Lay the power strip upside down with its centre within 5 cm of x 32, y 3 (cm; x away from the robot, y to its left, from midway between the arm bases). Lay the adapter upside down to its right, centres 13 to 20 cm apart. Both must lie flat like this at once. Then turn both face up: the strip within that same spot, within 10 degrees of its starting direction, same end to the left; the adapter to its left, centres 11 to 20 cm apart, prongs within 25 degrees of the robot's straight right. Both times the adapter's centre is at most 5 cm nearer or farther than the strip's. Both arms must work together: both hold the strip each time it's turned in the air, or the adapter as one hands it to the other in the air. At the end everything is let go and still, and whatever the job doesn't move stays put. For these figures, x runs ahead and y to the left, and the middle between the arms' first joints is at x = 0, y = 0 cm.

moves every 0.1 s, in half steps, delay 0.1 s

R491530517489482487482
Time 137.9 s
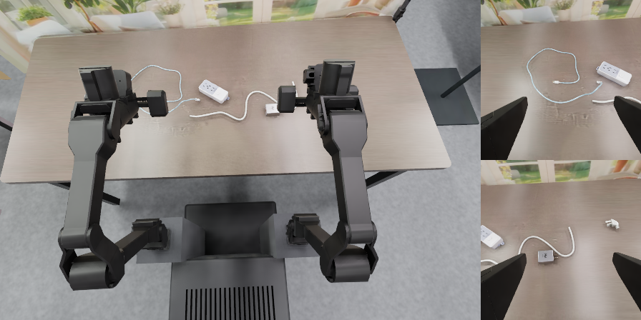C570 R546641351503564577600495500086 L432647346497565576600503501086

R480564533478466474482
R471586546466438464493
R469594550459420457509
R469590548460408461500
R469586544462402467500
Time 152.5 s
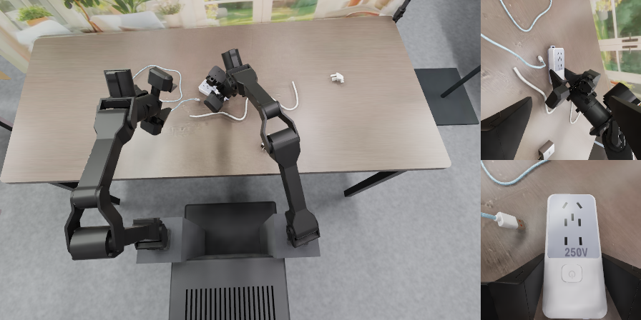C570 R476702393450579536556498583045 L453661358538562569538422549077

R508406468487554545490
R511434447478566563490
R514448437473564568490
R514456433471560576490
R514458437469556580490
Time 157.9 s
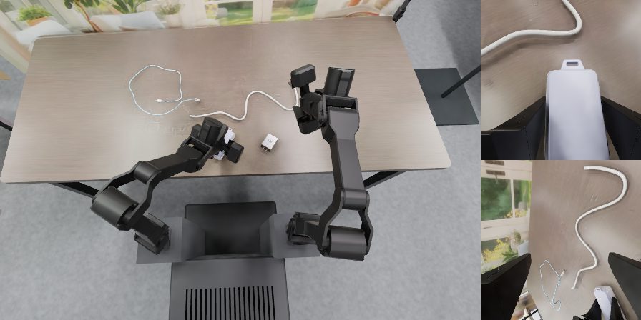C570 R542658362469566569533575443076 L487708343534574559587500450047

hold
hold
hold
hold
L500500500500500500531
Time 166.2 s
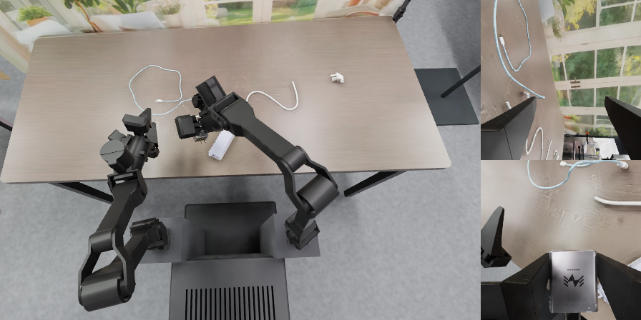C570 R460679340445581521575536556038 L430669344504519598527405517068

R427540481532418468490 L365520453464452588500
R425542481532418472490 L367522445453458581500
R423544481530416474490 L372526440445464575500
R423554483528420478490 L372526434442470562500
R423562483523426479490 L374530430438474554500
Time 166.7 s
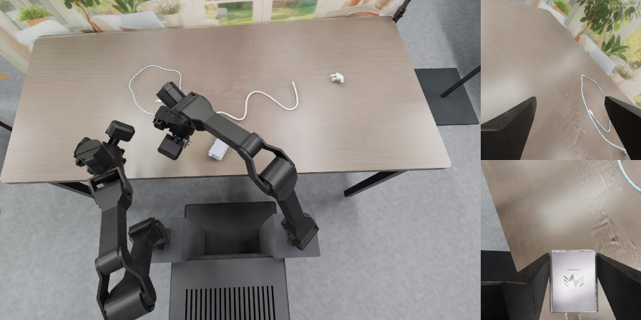C570 R442691334456589506520503598038 L397676330453542578565457563068

R453570489515450487490 L386526430445482541500
R482572497509472493490 L396526435450488531500
R502562502502492496490 L417522447463492522500
R500548500 L435520458473494514500
R498522500 L466510476488496507500
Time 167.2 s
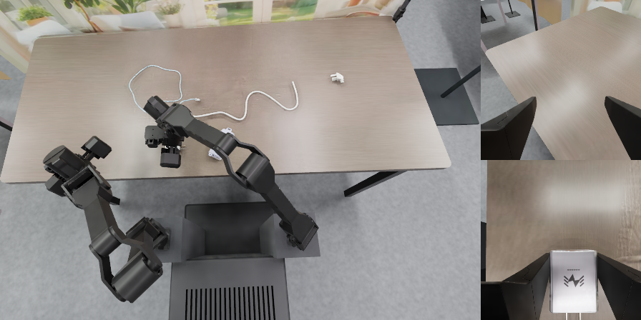C570 R437706333461592502496496600038 L373682314434553553563500578068

R500508500 L489502491
hold
hold
hold
hold
R500500500500500500531
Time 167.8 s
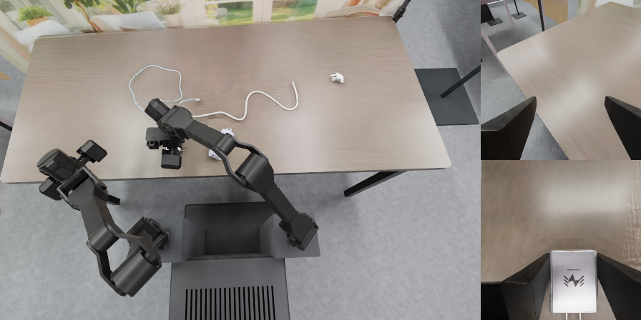C570 R437708333461592502496497600038 L371683313433553552562502578068

R500498500500500500531
R500500500500500500524
hold
R508466499 L536504506498508500508
R514430499 L573508511498516498508
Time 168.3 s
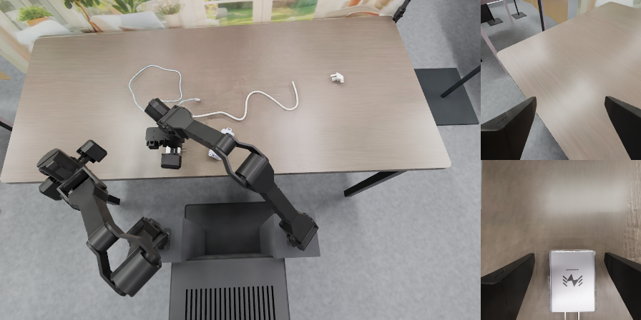C570 R437706333461592502496497600068 L373682314434553553564502577070

R547408511493528508500 L613512517500530498506
R583412519487556513500 L633512521500540500500
R612430531479582519500 L643514521500548500500
R622442534474590522500 L645514521500554500500
R622452534472596526508 L645512521500558500500
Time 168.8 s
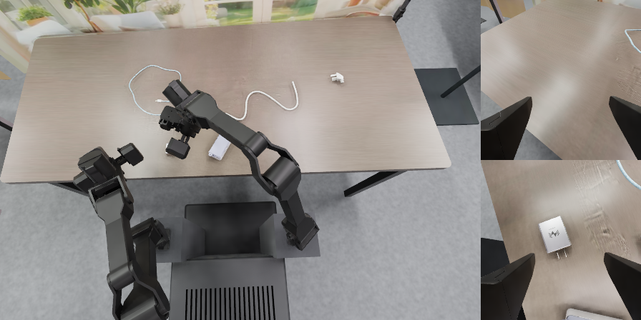C570 R457685339454588513544510589068 L405685318457554572587502550077

R620456534470600530508 L647512522500560500500
R614458531472598534505 L647510520500562500500
R612458531471596538500 L647510520500562500500
R616460534473596542500 L647510520500562500500
R618458534473596544500 L647512520500560500500
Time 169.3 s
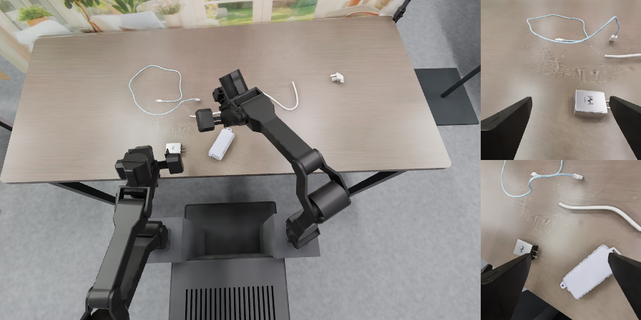C570 R485673348451579536587545521076 L441688323500554584600502499077

R624456536475594546500 L645510519500556500500
R628454536477590549500 L647510520502552500500
R624458534481576545500 L633508519502544500500
R616460532485564539500 L621508518500536500500
R596466526492544528500 L583520517500524500500
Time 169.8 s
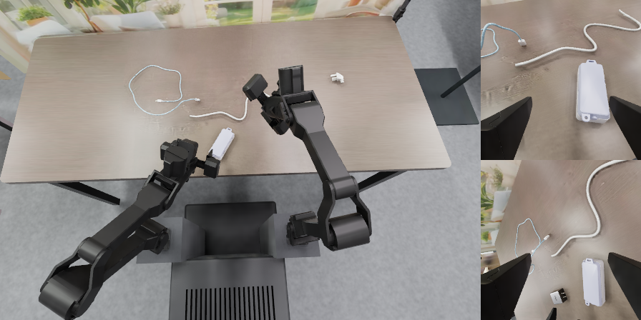C570 R517662358457569558554571455076 L473691329534554577591501458077

R579470521495530520500 L553530517500516500500
R539484511497514510500 L519522511500508500500
R514494505500506504500 L508506505
hold
hold
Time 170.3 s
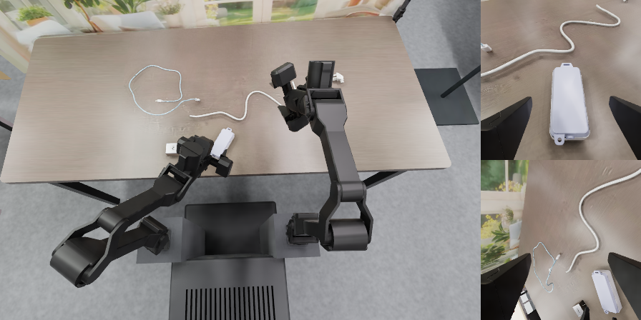C570 R527658361460567563541574447076 L480695331541554574587501451077

hold
hold
L505522510
L511544519
L513554523
L511554523
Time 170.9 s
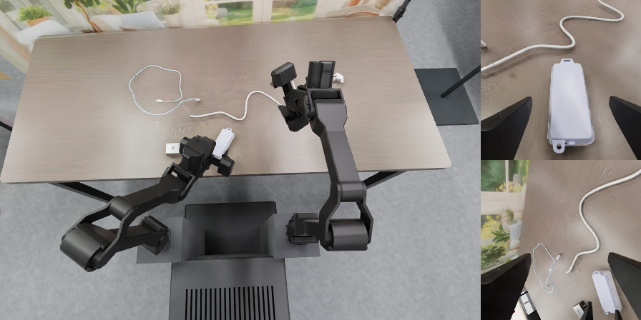C570 R527658361460567563541574447076 L482702334540554574587501451077

L509542519
L507532512
L504516506500500500460
L502506500500500500460
L500500498500500500470
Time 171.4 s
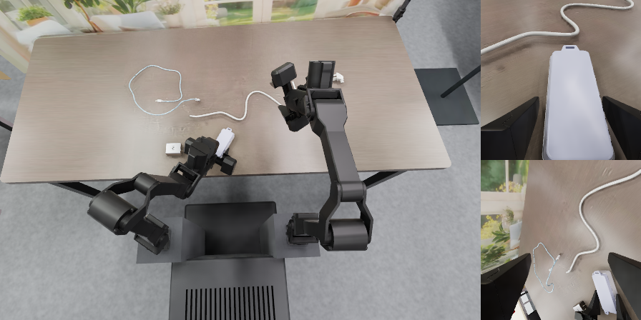C570 R527658361460567563541574447076 L483709337540554574587501451047

L500502500500500500486
L500502500500500500487
L500502498500500500487
L498468498500498498490
L500434498498498496490
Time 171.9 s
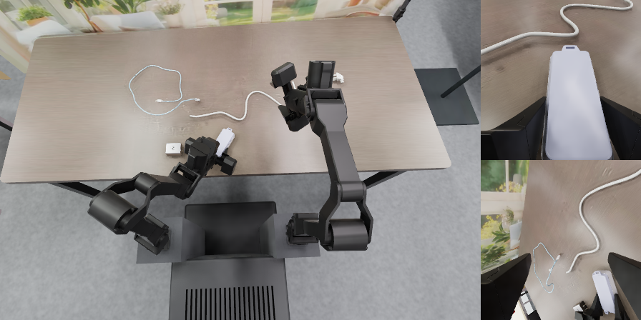C570 R527658361460567563541574447076 L483707336541553574587501451046

L502422502491484457490
L502426504483472421490
L506438504474468402490
L510442507472472402490
L509450509470476402490
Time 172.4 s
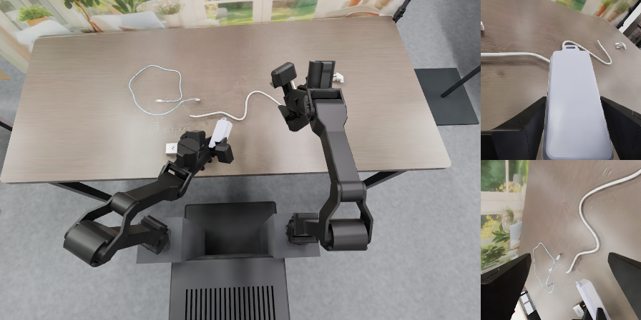C570 R527658361460567563541574447076 L486691337551538577579444475046

L509450509468482402490
R475502490498494500500 L509452509464488399490
R449500481500488500500 L507452510462492399490
R422502471500476500500 L509450511462500403490
R408500466500468500500 L511448511460506403490
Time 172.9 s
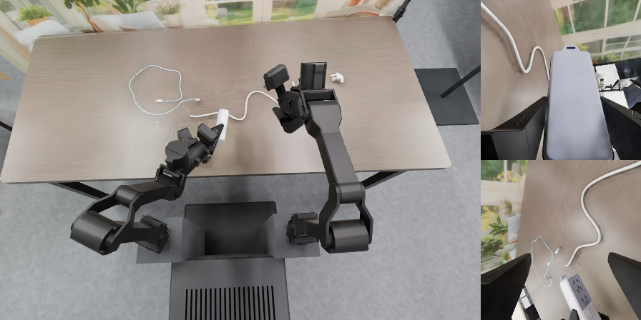C570 R518658358455567559545574450076 L489677340563511577509401508046

R410498466500468498500 L511446511462510413490
R418498469500472498500 L511446511463514421490
R435498476500482500500 L511452511472514440490
R449500481500488502500 L509456509477512452490
R472500492500494502500 L508474505490506475490
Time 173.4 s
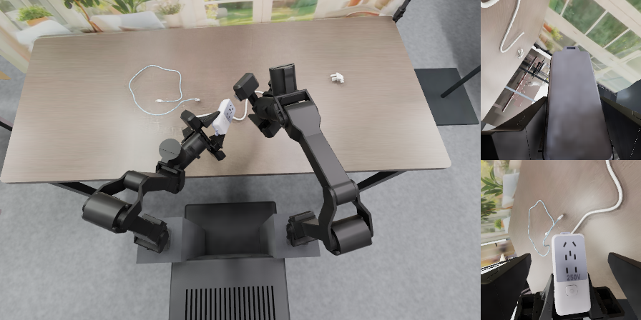C570 R499658351444567548555574461076 L491664343570491571453420536046

R490500497 L504490502497502492490
hold
hold
L500496500
L500496500
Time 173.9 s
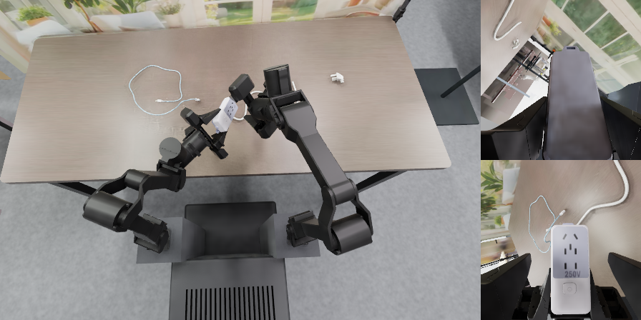C570 R498658350443567548555574461076 L491663343570490571450422538046

hold
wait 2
R481516509500498502500
R463532518500498504500
R459536517498498506500
R467530514
